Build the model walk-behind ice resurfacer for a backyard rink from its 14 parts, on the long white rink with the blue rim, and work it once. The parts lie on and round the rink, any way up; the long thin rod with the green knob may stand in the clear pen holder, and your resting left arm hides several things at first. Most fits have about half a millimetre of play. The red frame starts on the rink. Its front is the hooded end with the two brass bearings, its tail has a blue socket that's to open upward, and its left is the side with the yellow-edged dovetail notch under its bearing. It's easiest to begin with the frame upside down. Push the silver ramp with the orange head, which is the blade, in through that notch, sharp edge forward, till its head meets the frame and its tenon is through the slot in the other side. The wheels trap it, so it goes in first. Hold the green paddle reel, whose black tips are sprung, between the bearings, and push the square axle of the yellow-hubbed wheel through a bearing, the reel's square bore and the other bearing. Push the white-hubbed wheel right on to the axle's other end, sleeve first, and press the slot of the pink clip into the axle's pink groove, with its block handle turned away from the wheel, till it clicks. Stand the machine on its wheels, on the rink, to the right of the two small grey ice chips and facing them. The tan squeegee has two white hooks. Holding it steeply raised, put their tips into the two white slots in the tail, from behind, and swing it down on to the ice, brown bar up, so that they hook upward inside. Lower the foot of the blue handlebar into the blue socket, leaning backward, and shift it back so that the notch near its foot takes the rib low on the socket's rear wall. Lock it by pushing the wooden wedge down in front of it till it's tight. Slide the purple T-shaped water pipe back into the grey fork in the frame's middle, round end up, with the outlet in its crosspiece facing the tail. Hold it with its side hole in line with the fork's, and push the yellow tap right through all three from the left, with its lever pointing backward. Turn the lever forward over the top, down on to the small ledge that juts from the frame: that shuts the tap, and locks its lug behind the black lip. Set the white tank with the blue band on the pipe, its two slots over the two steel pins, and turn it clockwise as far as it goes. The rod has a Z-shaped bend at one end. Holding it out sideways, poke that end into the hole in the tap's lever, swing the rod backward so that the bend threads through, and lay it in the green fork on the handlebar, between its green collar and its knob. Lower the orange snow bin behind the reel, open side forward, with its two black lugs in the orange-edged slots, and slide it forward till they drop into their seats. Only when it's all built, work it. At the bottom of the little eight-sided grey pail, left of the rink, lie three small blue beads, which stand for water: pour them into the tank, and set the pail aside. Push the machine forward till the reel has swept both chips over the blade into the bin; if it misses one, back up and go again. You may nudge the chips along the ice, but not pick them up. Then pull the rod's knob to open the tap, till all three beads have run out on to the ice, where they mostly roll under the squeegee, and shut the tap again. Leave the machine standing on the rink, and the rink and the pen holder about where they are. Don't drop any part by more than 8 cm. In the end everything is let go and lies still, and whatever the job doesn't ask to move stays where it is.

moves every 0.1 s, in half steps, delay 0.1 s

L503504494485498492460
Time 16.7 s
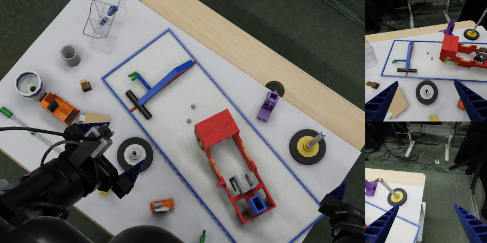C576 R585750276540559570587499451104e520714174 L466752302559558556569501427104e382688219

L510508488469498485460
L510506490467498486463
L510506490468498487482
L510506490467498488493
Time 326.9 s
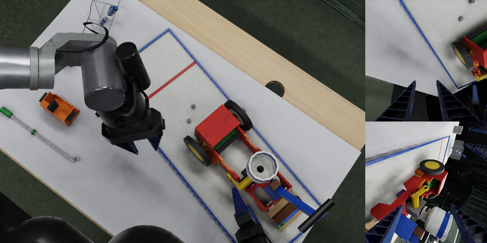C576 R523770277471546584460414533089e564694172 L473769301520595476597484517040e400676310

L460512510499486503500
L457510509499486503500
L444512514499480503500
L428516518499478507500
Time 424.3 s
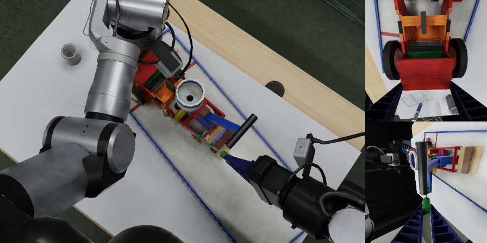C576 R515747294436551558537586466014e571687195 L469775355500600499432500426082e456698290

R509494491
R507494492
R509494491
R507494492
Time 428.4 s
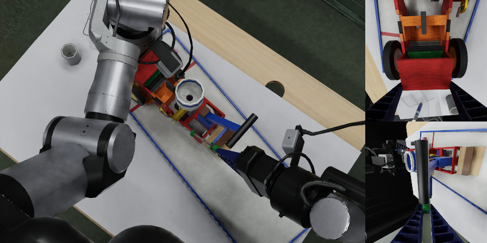C576 R511751298439556556541583462014e571686201 L469775355500600499432500427082e456698290

hold
hold
R500502500498500501516 L500500500500500500515
R500502500498500501516 L500500500500500500515
R497502499500500500512 L500500500500500500513
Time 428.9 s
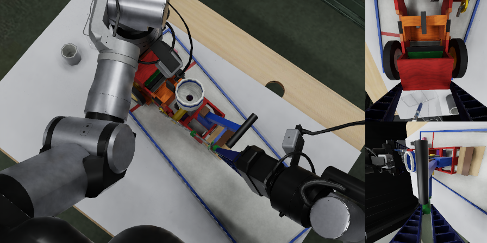C576 R511751298439556555541583462022e571686202 L469775355500600499432500427089e456698290

hold
hold
hold
hold
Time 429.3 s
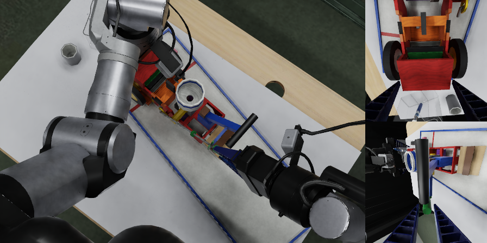C576 R511751298438556555541583462029e571686201 L470775355500600499432500427096e456698291

R517486484 L490474507494500494500
R534470470 L483448516489500488500
R544462463 L478434527491498487500
R539462463 L482436521490498485500
R523478479 L490464510494498492500
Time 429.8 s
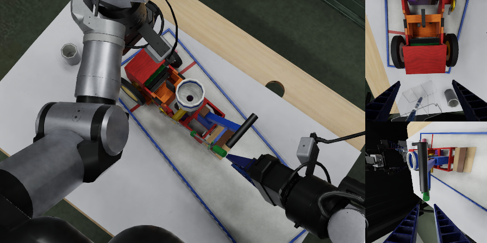C576 R517745292439556556541583462029e575682196 L467765357508599492432500427096e454695296

R506492494 L496490505
R496498497 L501502497
hold
hold
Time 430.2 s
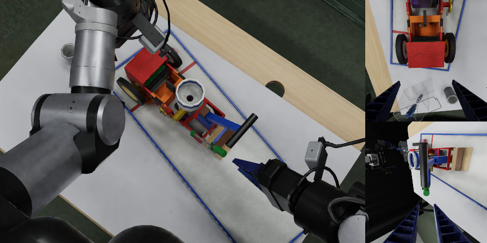C576 R519743290439556556541583462029e576680193 L466762358511599490432500426096e453693299

hold
hold
hold
hold
